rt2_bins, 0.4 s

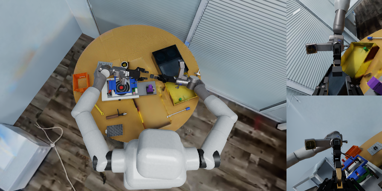R 500 -41 205, 10 98 16, 73 3 -68, 10. L 509 21 216, -11 -98 -15, -67 18 -72, 37. Camera 38 52 1227, 31 -1 -95, -2 -100 0

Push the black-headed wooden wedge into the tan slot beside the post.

0 128 128 128 128 128 128 255 126 118 126 128 127 126 124
